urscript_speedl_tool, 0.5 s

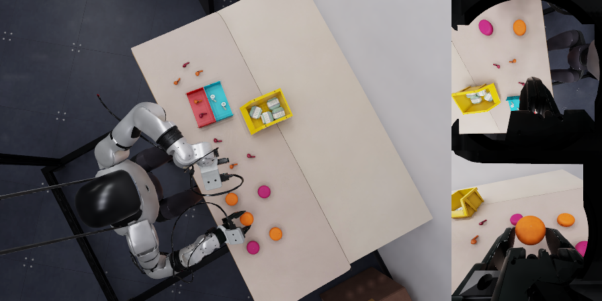R 72 988 -162, 80 43 42, 39 17 -91, 49. L -46 876 23, 8 98 -19, -97 3 -24, 0. Camera 1077, 0 100 8, 100 0 0

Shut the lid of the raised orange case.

speedl(in_tool([-0.046, 0.045, 0.052, -0.59, -0.22, 0.11]), a=5) # right
rq_move(236) # right
speedl(in_tool([0.000, 0.000, 0.000, 0.00, 0.00, 0.00]), a=5) # left
rq_move(255) # left
